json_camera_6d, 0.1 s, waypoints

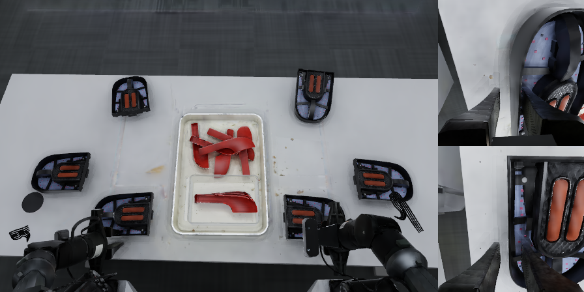R 260 233 780, -13 33 93, 3 -94 34, 24. L -262 236 800, 36 8 93, -4 -99 11, 24. Camera 856, -2 -43 -90
{"right": {"position": [0.260, 0.233, 0.780], "rotation": [-0.991, -0.072, -0.112, 0.030, -0.940, 0.339], "gripper": 0.024}, "left": {"position": [-0.262, 0.236, 0.800], "rotation": [-0.933, 0.079, 0.352, -0.044, -0.993, 0.105], "gripper": 0.024}}

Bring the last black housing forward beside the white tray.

{"right": {"position": [0.266, 0.205, 0.758], "rotation": [-0.992, -0.061, -0.110, 0.019, -0.937, 0.349], "gripper": 0.025}, "left": {"position": [-0.271, 0.210, 0.771], "rotation": [-0.939, 0.094, 0.332, -0.030, -0.981, 0.191], "gripper": 0.025}}
